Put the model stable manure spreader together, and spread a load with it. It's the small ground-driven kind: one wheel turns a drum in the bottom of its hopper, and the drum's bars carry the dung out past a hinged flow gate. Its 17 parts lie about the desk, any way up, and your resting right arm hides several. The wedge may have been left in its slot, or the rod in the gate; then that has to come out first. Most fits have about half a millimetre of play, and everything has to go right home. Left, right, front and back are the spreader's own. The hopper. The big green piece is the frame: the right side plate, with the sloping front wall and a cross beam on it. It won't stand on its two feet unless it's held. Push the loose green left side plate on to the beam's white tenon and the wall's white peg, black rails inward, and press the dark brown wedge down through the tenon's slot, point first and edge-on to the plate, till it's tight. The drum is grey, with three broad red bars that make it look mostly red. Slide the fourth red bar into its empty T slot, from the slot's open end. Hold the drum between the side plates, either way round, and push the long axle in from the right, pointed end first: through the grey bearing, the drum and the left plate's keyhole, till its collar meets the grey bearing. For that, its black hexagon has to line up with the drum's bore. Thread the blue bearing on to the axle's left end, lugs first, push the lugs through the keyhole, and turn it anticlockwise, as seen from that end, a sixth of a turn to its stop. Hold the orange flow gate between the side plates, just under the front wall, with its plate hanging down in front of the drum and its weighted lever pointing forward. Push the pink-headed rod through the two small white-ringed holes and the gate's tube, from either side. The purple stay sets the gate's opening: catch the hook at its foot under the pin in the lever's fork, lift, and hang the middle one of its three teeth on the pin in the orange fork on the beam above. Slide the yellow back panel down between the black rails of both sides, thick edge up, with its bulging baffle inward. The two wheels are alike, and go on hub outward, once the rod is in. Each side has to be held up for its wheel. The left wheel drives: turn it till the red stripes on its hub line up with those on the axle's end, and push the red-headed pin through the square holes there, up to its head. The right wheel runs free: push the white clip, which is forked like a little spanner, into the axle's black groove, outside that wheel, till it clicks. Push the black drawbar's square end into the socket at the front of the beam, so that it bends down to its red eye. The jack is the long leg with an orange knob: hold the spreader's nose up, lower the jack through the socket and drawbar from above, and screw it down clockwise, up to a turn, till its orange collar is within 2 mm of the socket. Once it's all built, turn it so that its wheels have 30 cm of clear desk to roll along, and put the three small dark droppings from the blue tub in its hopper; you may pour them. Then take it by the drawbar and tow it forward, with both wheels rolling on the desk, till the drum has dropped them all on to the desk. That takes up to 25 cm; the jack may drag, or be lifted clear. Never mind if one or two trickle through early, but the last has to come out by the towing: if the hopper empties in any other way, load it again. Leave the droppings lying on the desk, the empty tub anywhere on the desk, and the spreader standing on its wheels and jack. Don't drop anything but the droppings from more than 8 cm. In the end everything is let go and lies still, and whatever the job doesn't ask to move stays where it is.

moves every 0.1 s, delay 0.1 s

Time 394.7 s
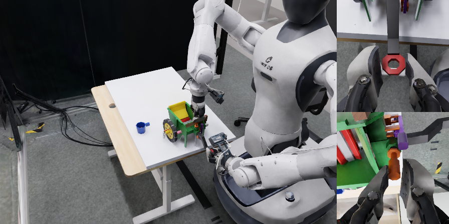C539 R535703479502600496525496403014e548594545 L549724456455537581588500548028e631650379

R502502500502555498490e524473472
R500502502503562499490e534466461 L500499501
R499501503503571498490e537468459 L500498502
R498501504504579498490e537473461 L499497503
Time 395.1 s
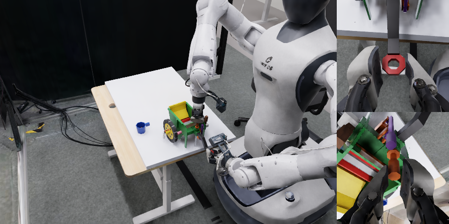C539 R536703479503600495469496405014e551591541 L549725455455538581587500549028e631650379

R498501505504584498490e533479465 L499496503
R498501505505589498490e527485471 L499496504
R498501506505591497490e519490478 L499496504
R499500506506592497490e511495487 L499495505
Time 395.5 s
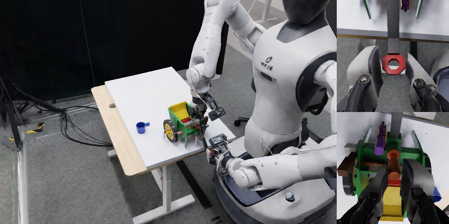C539 R536704478502600494414498449014e558586533 L549726454455538581587500549028e631650379

R500500507506591496490e504499494 L499495505
R501501507505587495490 L499495505
R502501506504580495490 L500496505
R502502504503570496490 L501497504
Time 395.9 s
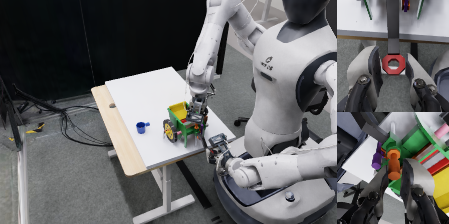C539 R536704479500600496413502550014e559585531 L549725455455537581587500549028e631650379

R501502502502559498490e485509514 L501498503
R501502500501553498490e484510516
R501502500501552498490
R500502500501552499490
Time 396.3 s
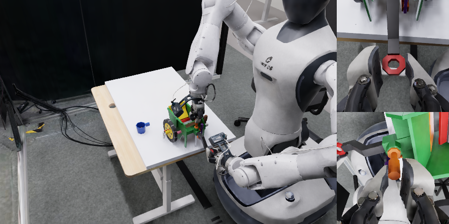C539 R536704479502600498487502599014e556587535 L549724456455537581587500549028e631650379

R500502500501553499490
R500502501501534499490e514492485
R499501501501515500490e510494489
R499501501501503501490
